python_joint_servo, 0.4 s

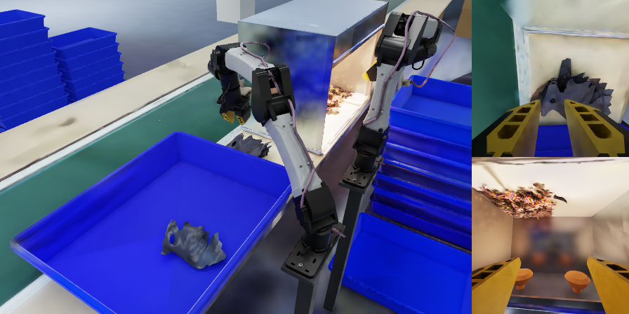R joints -97 94 81 -86 -56 77, 103 -469 230, 83 -2 -55, 0 100 -4, 94. L joints -29 140 141 -86 12 56, 406 -76 119, -4 -21 -98, -100 -6 5, 33. Camera -174 795 686, 46 -68 -56, -83 -56 -1
right.servo_j([-1.699, 1.633, 1.420, -1.501, -0.976, 1.349])
right.gripper.move(0.094)
left.servo_j([-0.513, 2.449, 2.457, -1.507, 0.207, 0.984])
left.gripper.move(0.033)

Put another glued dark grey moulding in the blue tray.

left.servo_j([-0.523, 2.456, 2.476, -1.518, 0.237, 0.967])
